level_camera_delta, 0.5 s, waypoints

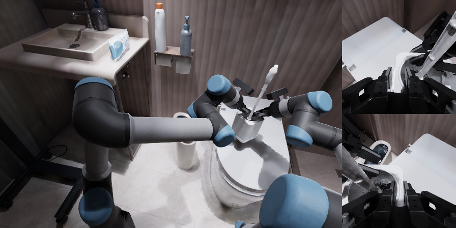R 408 593 658, -31 73 61, 89 0 46, 14. L 342 574 670, 61 71 35, 48 2 -88, 24. Camera 1234, 0 67 74, 100 0 0

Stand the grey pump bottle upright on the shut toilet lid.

R536510497500513500486 L410428523500501501540
